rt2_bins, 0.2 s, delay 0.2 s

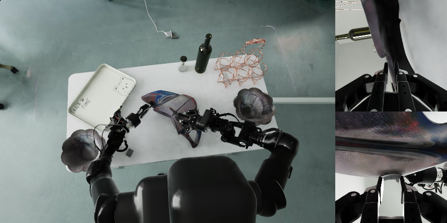R 380 -27 115, 45 78 -43, -85 53 8, 27. L 478 121 76, 68 -71 -19, -3 23 -97, 14. Camera 74 49 1166, 31 -1 -95, -8 -100 -1

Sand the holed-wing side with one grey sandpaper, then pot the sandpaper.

0 125 132 128 120 125 133 255 128 128 128 128 127 128 255
